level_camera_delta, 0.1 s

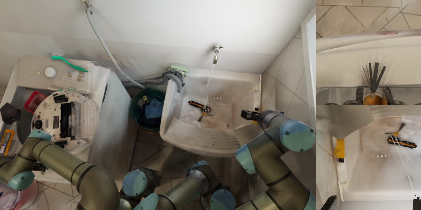R 334 778 243, 9 87 48, -98 -1 20, 88. L -696 974 50, 2 100 3, -98 1 19, 24. Camera 1391, -9 93 36, 99 10 0

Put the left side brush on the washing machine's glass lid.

L509520498500500500476
